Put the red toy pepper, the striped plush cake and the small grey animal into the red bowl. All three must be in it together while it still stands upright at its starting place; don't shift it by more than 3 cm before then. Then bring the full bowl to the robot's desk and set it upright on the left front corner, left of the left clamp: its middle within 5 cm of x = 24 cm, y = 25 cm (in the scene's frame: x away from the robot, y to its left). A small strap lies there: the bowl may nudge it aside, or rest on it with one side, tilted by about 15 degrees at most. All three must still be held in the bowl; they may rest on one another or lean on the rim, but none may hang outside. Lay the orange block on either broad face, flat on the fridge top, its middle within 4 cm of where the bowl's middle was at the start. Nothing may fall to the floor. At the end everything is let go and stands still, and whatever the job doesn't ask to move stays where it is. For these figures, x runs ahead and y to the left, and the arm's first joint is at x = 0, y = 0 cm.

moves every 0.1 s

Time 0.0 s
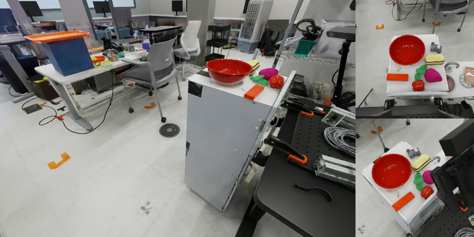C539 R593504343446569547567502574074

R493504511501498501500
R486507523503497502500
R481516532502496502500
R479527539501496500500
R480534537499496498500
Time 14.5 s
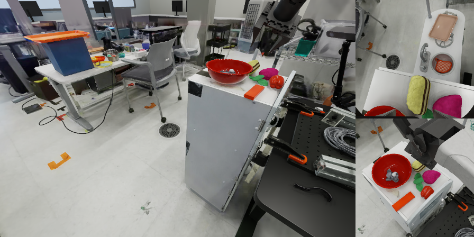C539 R572534384506579561585528456062

R507515502496502496500
R507515501496501496500
R506514502497501496500
R504513502497501497500
R502511501497500497500
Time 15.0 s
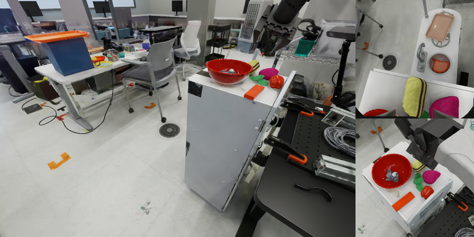C539 R574537385509580559585524454062

R500506500
hold
R499494500
R499493500
R499495500
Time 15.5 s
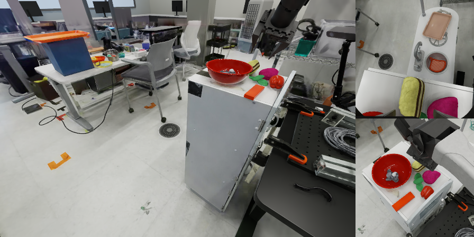C539 R575539385510581558586522454062

R499495500
R499495500
R499495500
R499495500
R499495500
R499495500
R496501507502500502506
R494508513503500503506
R495517517503500503507
R497528518
R499531515
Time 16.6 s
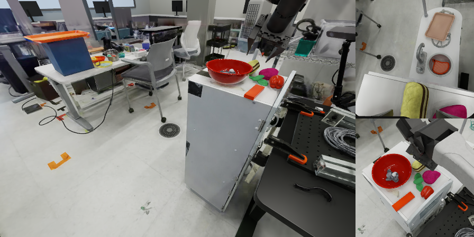C539 R574544389510580559585524453070

R498526514500499501500
R496521513
R496521512
R498524508499499499500
R500525505498500498500
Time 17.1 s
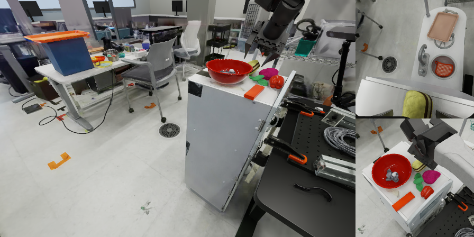C539 R574547393508579561585527454070

R499522503497500498500
R500523501497500498500
R500523501496500497500
R500523500496500497500
R501523500496500497500
R501522500496500497500
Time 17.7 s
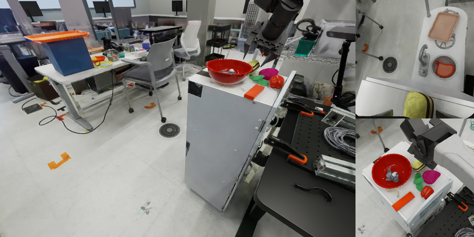C539 R574549393508579561585527454070

R501519500497500498460
R501514499498500498460
R501507499499500499460
R500502499500500500464
R503503497498499498467
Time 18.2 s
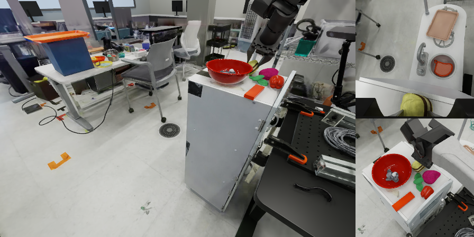C539 R574552394509580559585525454034

R505503495497499498467
R507496494497499497467
R509489493497500497490
R510476493498500498490
R509465495500500499490
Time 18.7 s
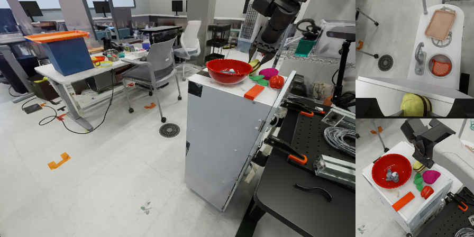C539 R575550393510581558586523454033

R505456498503500502490
R503452500505500503490
R502459499504500503490
R502466499504500502490
R504481498
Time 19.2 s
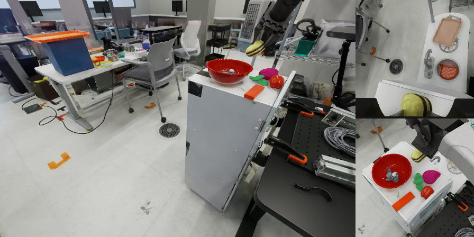C539 R574534394504577564584532456033

R505494496
R505499496
R504498497
R504498497
R504497497
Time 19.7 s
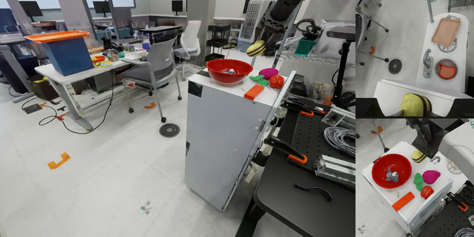C539 R574534394505578563584530456032

R503495498
R502494499
R501494500
R501494501
R500495501
